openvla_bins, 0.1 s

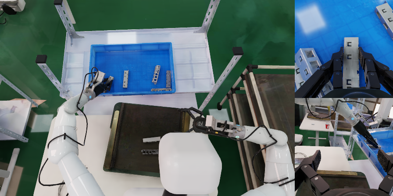R 130 106 881, -97 -15 20, 21 -93 30, 99. L -252 -117 1239, 28 -40 87, 91 40 -11, 28. Camera 1363, -1 -48 -88

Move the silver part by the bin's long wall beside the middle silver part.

128 128 128 128 128 128 255 128 128 128 128 128 128 0
